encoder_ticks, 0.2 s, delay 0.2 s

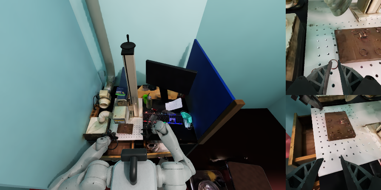R joints -78 -60 69 -110 -12 42 71, 390 -22 85, 19 68 -71, 97 -26 1, 40. L joints 111 -31 -79 -124 -67 32 28, 402 250 40, 69 -12 -71, -17 -99 0, 17. Camera -84 -59 1163, 66 2 -76, 0 -100 -2
1166,1367,2834,800,1916,2524,2855,40,3314,1692,1145,642,1287,2412,2368,17

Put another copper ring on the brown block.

1166,1367,2834,800,1916,2524,2855,40,3060,1557,1284,761,1314,2522,2393,13
